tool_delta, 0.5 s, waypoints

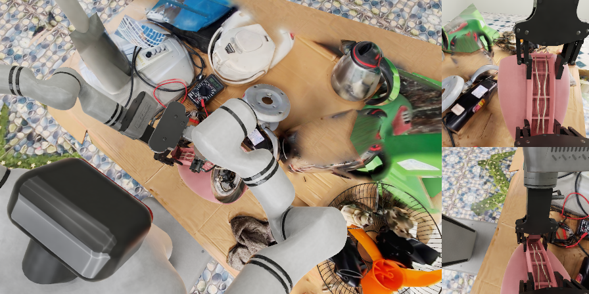R -53 718 160, -20 98 8, 39 0 92, 40. L -109 792 184, 66 69 -28, -39 0 -92, 42. Camera 960, 0 97 25, 100 0 0

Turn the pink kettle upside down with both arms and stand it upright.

R522506517500489497460 L480494513502508498458
